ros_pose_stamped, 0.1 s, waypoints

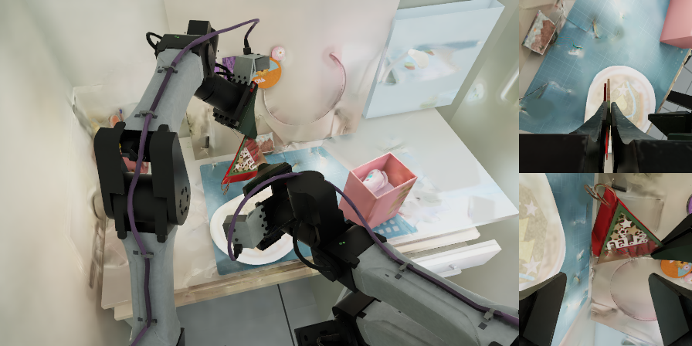R 282 -67 134, 79 46 -40, 41 8 91, 87. L 407 -66 172, 5 -69 -72, -82 -44 37, 4. Camera -114 32 702, 60 -13 -79, -22 -98 -1
right_pose: {position: {x: 0.2816, y: -0.0667, z: 0.1339}, orientation: {x: 0.467, y: 0.695, z: 0.491, w: 0.240}}
right_gripper: {position: 0.0870}
left_pose: {position: {x: 0.4068, y: -0.0658, z: 0.1724}, orientation: {x: 0.825, y: -0.422, z: 0.194, w: 0.321}}
left_gripper: {position: 0.0038}

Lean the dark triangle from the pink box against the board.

right_pose: {position: {x: 0.2977, y: -0.0434, z: 0.1364}, orientation: {x: 0.346, y: 0.722, z: 0.530, w: 0.279}}
left_pose: {position: {x: 0.3988, y: -0.0656, z: 0.1714}, orientation: {x: 0.827, y: -0.419, z: 0.178, w: 0.331}}
left_gripper: {position: 0.0000}
